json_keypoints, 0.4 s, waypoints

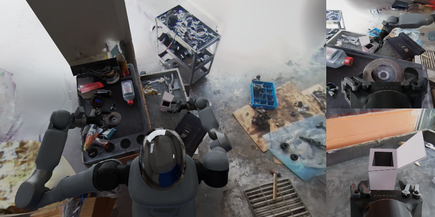R 585 -61 -158, 24 80 -54, 96 -29 0, 74. L 357 287 147, 29 -72 -63, -90 -42 8, 98. Camera -127 -1 1198, 46 -1 -89, -3 -100 -1
{"right": {"points": [556.1, -157.4, -92.4, 539.7, -47.4, -157.6, 630.0, -74.2, -157.6]}, "left": {"points": [322.3, 373.7, 222.3, 303.4, 262.0, 151.3, 409.7, 311.9, 142.2]}}

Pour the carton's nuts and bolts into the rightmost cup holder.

{"right": {"points": [554.0, -158.5, -87.2, 554.6, -53.4, -152.2, 611.4, -70.4, -152.2]}, "left": {"points": [322.3, 373.6, 222.4, 309.7, 265.0, 150.7, 403.4, 309.0, 142.7]}}
